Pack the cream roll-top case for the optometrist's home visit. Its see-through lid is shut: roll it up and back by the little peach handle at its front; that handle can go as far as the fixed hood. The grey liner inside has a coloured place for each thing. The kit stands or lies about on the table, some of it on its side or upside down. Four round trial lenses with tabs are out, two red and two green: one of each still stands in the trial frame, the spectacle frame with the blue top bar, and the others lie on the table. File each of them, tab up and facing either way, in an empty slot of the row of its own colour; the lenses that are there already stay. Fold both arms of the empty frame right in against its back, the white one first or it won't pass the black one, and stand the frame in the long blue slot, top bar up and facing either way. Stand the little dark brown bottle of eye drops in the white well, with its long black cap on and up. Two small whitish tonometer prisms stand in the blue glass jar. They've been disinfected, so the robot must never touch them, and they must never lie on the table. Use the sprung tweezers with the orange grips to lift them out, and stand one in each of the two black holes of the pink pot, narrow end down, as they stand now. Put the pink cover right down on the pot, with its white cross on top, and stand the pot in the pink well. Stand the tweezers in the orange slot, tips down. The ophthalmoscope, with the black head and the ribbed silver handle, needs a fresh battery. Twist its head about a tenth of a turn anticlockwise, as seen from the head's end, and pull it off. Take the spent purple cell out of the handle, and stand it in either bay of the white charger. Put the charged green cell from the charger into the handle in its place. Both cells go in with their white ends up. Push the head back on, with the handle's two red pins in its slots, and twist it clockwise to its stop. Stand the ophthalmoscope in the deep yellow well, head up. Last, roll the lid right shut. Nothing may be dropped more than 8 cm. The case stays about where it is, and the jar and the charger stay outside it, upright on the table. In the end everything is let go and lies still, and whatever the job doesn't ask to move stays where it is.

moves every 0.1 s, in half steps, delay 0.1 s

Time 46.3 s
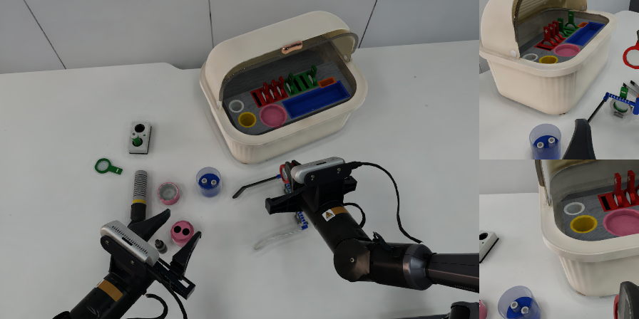C564 R520672333460539583592518536006 L476666300555526579582501443057

R445426601518492505500
R451468618514492490500
R467528621505492477500
R479564616501492468500
R494578600496492469500
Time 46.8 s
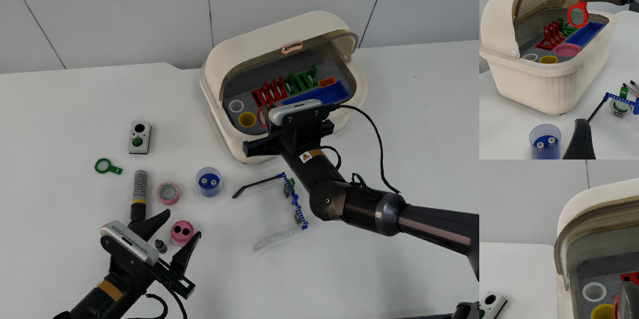C564 R510663356458530585591515540006 L476666300555526579582501443057

R502576585494492473500
R507558566495494479500
R509542552498494484500
R504520531499496490500
R502506514501496494500
